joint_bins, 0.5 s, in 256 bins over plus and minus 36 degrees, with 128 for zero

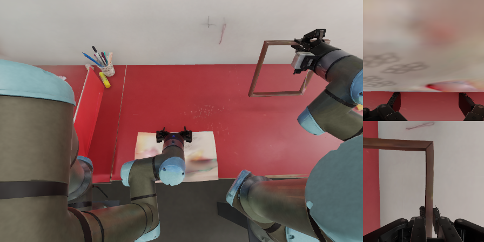R joints 52 -93 136 -191 -57 72, 570 -410 295, 90 0 -43, 43 0 90, 14. L joints 9 -69 149 -180 -46 -76, 370 27 6, 71 0 -71, 0 100 0, 87. Camera 89 8 746, 40 -2 -92, -2 -100 1

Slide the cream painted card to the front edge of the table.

128 128 128 128 128 128 1 111 118 135 148 130 104 253
